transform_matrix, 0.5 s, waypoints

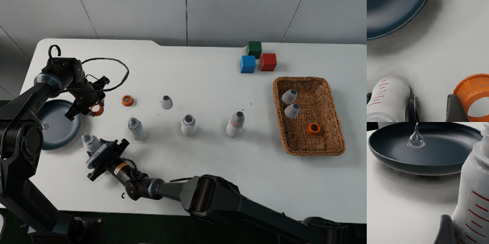R 263 322 29, 59 76 -28, 79 -61 -1, 51. L 368 316 122, 5 1 -100, 81 -58 4, 38. Camera -4 1 858, 41 4 -91, 4 -100 -2
right matrix: 0.176 0.790 0.588 0.263 0.215 -0.614 0.760 0.322 0.961 -0.008 -0.278 0.029; gripper: 0.051
left matrix: 0.578 0.814 0.054 0.368 0.815 -0.579 0.012 0.316 0.041 0.038 -0.998 0.122; gripper: 0.038

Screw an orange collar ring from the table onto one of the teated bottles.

right matrix: 0.176 0.789 0.588 0.263 0.215 -0.614 0.760 0.322 0.961 -0.008 -0.278 0.029; gripper: 0.030
left matrix: -0.207 0.978 0.035 0.298 0.978 0.208 -0.003 0.312 -0.010 0.034 -0.999 0.167; gripper: 0.032
